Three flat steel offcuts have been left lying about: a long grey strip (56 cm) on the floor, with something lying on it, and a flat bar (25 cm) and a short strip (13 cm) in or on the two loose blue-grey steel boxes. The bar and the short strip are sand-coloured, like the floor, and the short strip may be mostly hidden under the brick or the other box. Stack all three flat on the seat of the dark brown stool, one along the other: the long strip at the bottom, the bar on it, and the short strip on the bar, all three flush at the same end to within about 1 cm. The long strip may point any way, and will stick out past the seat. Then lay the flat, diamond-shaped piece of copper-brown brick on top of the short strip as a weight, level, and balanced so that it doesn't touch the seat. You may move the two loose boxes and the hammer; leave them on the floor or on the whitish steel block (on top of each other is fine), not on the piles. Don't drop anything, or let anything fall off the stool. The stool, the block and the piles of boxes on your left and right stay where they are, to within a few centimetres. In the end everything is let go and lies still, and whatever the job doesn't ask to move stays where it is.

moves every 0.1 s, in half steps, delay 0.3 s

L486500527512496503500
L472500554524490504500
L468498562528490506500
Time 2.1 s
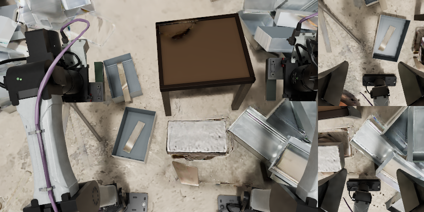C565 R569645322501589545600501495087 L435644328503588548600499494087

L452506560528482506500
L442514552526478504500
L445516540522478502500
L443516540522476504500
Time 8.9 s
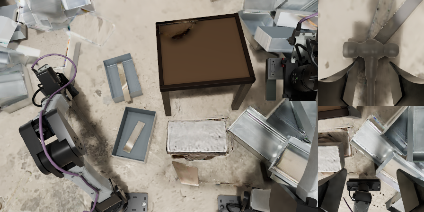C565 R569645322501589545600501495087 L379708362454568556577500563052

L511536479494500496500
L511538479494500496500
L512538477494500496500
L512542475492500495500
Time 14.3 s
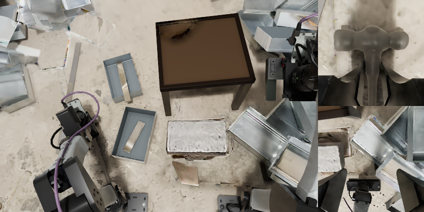C565 R569645322501589545600501495087 L407717326474579556591501541026

L502466550525514508490
L502466550525514508490
L502464550525514508490
L499468544525510508490
L497472538525508510490
L496478532525506508490
L496482526521504509490
L496484524519504507490
L499488520516504505490
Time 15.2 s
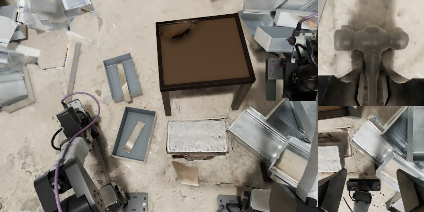C565 R569645322501589545600501495087 L407717326474578557591502541026

L501492516514502503490
L503496512512502503490
L503500508508502501490
L502500506506502502490
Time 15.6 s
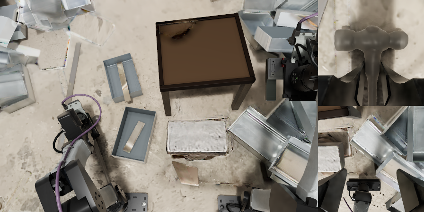C565 R569645322501589545600501495087 L408717326472575560591502541026

L504500506506502500490
L504500506506502500490
L505500508506504500490
L505500508
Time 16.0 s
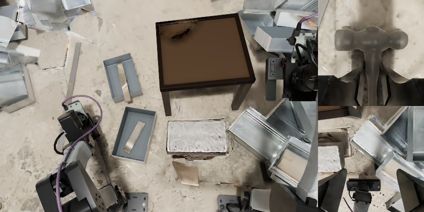C565 R569645322501589545600501495087 L408717326471574561591502541026

L504500506
L502500506
L502500506
L502500506
L502500506504502500519
L502500506504502500519
L502500506504502500517
L503494508506502500500
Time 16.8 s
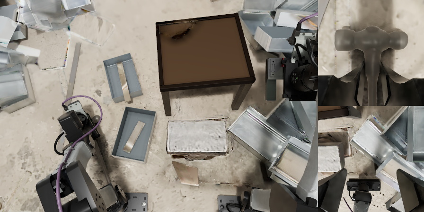C565 R569645322501589545600501495087 L407717326471574561591502541026

L501490510506502500500
L503492508
L502494506
L502478506
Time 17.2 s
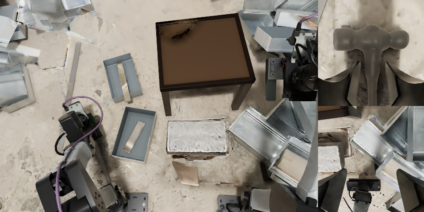C565 R569645322501589545600501495087 L408718326471574561591502541044

L502464504
L500438502
L500418502
L487410519502506502500
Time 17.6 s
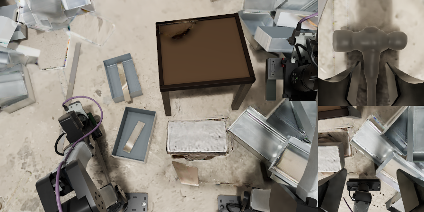C565 R569645322501589545600501495087 L408717326472573562592501540044

L476416530502510502500
L467450544504518502500
L464476557508526503500
L466500563510530505500
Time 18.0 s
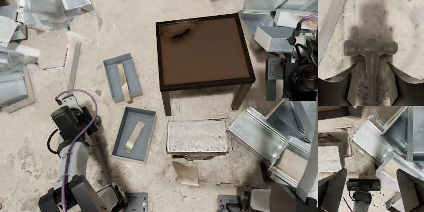C565 R569645322501589545600501495087 L406707329471569566592501540044

L461494577519534509509
L453472596527538514509
L447460604533538516505
L447456606533540514505
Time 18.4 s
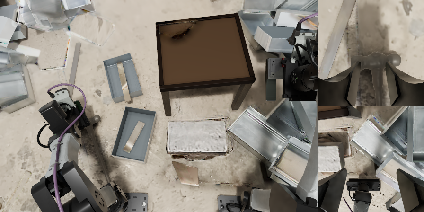C565 R569645322501589545600501495087 L400705336477568570595499532046

L451460604533540512505
L457462593529538510500
L456460585529532510500
L455462577527528510500
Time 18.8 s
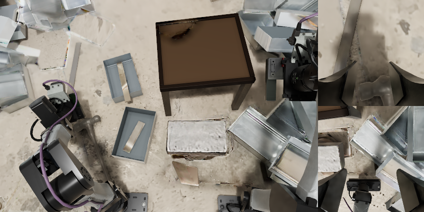C565 R569645322501589545600501495087 L393704348487559580598498517055

L455462571523522508500
L460468561521520509500
L473472546515516507500
L480488533510512505500
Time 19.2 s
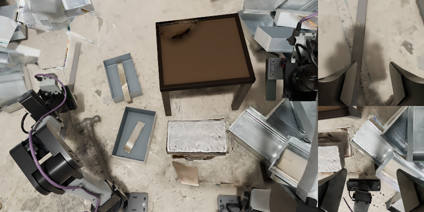C565 R569645322501589545600501495087 L385701359496549587600499505057

L482500525506508504500
L482508523504506504500
L479508522502504502500
L479504522
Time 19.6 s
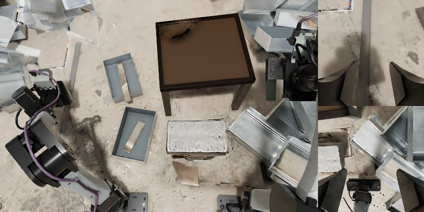C565 R569645322501589545600501495087 L381700365500543590600500500057

L479500522
L481504519
L483504517502502504500
L487500517
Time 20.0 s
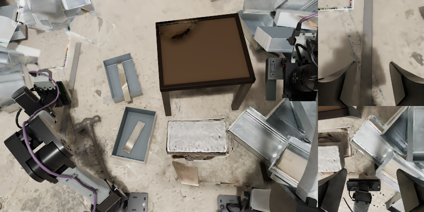C565 R569645322501589545600501495087 L379702366501544590600499499057

L487494515
L487490515502502504500
L489490515502502504500
L489494515
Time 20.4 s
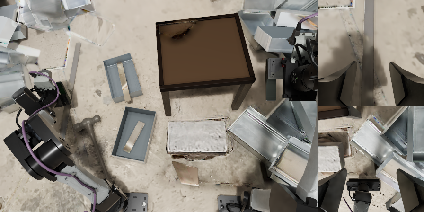C565 R569645322501589545600501495087 L378704366501544590600498500057

L491496513
L493498511
L498500504
hold
